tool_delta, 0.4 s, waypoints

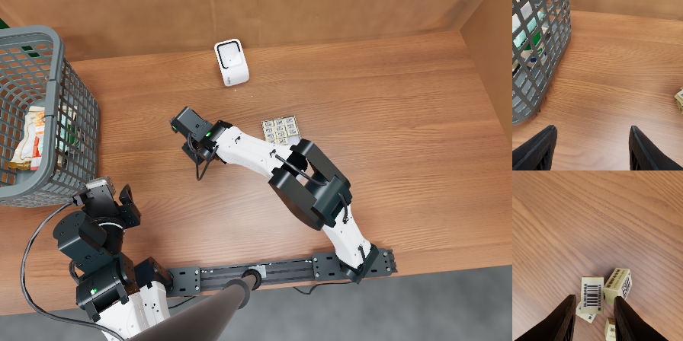R -178 763 336, -37 86 36, 69 -1 72, 27. L -334 641 159, -24 50 83, 96 0 28, 51. Camera 824, -1 95 32, 100 1 0

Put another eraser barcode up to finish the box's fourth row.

R499497495501501500499 L500500500500500500501
